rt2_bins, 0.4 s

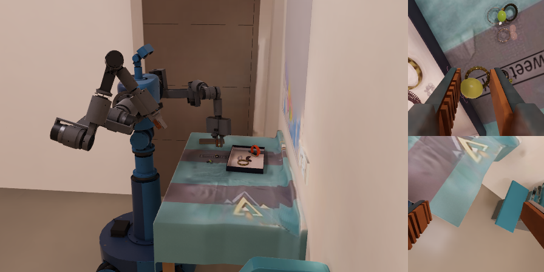R 217 -487 382, 57 0 -82, 48 -81 33, 68. L 411 58 98, 5 -3 -100, -89 45 -6, 20. Camera 517 -1776 818, -10 93 -34, 99 10 0

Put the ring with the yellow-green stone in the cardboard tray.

0 128 128 128 128 128 128 0 140 138 139 127 125 129 190
